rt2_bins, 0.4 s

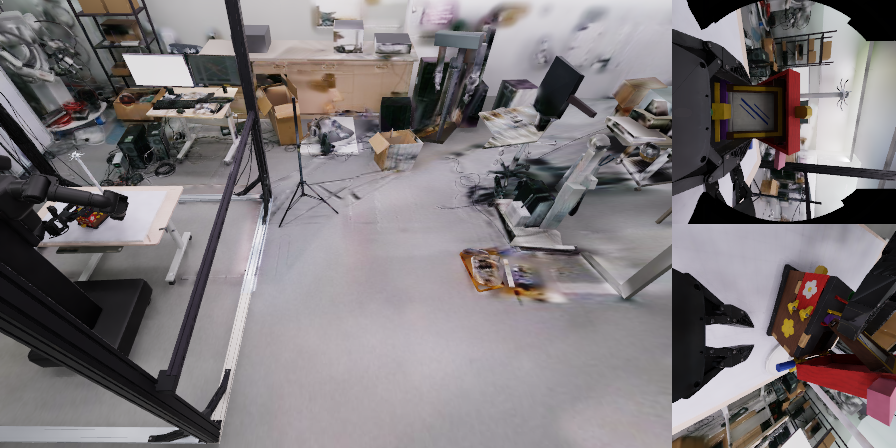R 394 -166 49, 58 57 -59, 80 -26 54, 35. L 369 -8 164, 96 -28 -3, -28 -96 0, 98. Camera -1253 -1711 1713, 67 -1 -74, -2 -100 0

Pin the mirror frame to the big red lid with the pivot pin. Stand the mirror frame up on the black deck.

0 128 128 128 128 128 128 170 128 128 128 128 128 128 0
